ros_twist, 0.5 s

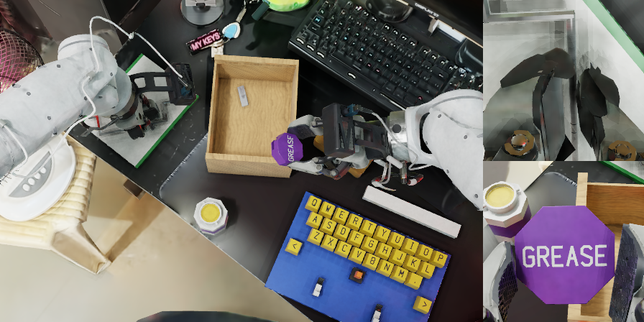R 453 -29 192, -17 92 -35, 98 18 0, 49. L 503 236 33, 7 -20 -98, -92 -38 1, 3. Camera 186 4 1079, 25 4 -97, 17 -98 0

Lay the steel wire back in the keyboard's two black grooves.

right_twist: {linear: {x: 0.000, y: 0.000, z: 0.000}, angular: {x: 0.00, y: 0.00, z: 0.00}}
right_gripper: {position: 0.038}
left_twist: {linear: {x: -0.089, y: -0.098, z: 0.123}, angular: {x: -0.17, y: 0.14, z: -0.35}}
left_gripper: {position: 0.000}
